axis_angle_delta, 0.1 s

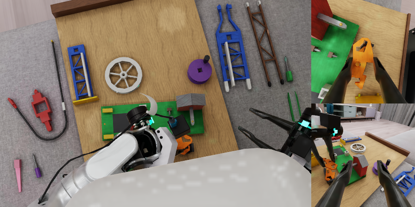R 218 -174 162, 70 71 -13, 72 -68 16, 34. L 209 -35 71, -1 -57 -82, -96 -24 18, 28. Camera 163 17 781, 19 -4 -98, -20 -98 0

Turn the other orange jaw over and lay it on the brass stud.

right position: -0.2 -0.3 -0.2; rotation: 0.02 0.92 -0.40 2.7
left position: -0.3 0.1 -0.6; rotation: 0.50 -0.76 -0.40 2.7; gripper: 0.0
